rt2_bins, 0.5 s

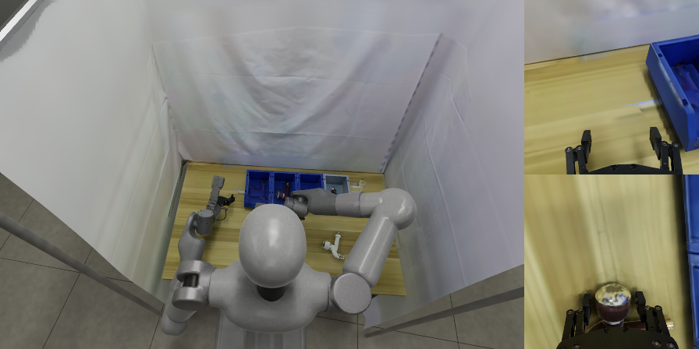R 351 -43 27, 10 18 -98, 99 -15 7, 53. L 458 218 89, 80 -12 -58, -15 -99 0, 70. Camera -190 33 1282, 55 1 -84, 7 -100 3

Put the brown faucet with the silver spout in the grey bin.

0 129 128 128 128 128 129 157 128 128 128 128 128 128 0
